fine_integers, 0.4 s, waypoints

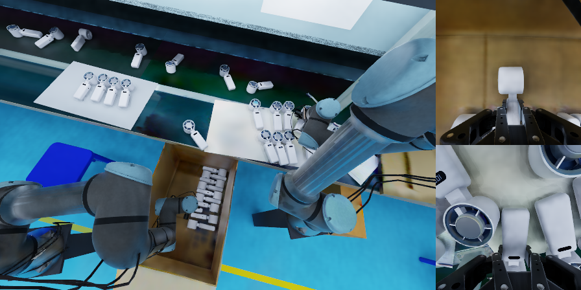R 467 -662 32, 40 -30 -87, 60 80 0, 42. L 121 9 -357, 4 12 -99, 95 -32 0, 24. Camera 19 -95 769, 41 -11 -90, -12 -99 6
46698,-66184,3223,8395,24981,-2216,4182,12112,907,-35719,-24895,-17905,-1595,2429

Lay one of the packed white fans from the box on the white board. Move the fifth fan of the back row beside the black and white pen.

47233,-66293,6675,8349,25017,-2202,94,11996,832,-29350,-25026,-17839,-1394,3
